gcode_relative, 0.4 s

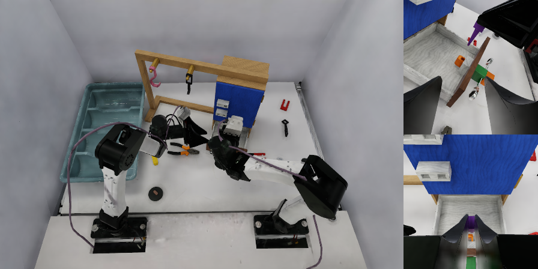R 329 -126 168, 95 -27 -18, -27 -96 1, 8. L 339 -24 121, 12 -99 1, -91 -10 40, 59. Camera -167 10 942, 53 -2 -85, -2 -100 1

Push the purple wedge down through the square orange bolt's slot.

T1 G91 G1 X0.3 Y0.7 Z-13.6 A-1.9 B3.5 C0.5 S0.0
T2 G91 G1 X0.0 Y0.0 Z0.0 A0.0 B0.0 C0.0 S60.4
